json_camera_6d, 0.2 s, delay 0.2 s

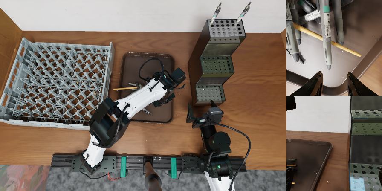R 241 40 750, -15 -89 43, 99 -13 8, 95. L 84 24 858, 3 26 96, 89 -45 9, 26. Camera 906, -1 -34 -94
{"right": {"position": [0.241, 0.040, 0.750], "rotation": [0.014, -0.433, -0.901, 0.989, -0.126, 0.076], "gripper": 0.095}, "left": {"position": [0.084, 0.024, 0.858], "rotation": [-0.460, -0.853, 0.247, 0.887, -0.452, 0.092], "gripper": 0.026}}

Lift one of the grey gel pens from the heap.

{"right": {"position": [0.241, 0.040, 0.750], "rotation": [0.014, -0.433, -0.901, 0.989, -0.126, 0.076], "gripper": 0.095}, "left": {"position": [0.081, 0.025, 0.872], "rotation": [-0.521, -0.825, 0.218, 0.853, -0.505, 0.128], "gripper": 0.025}}
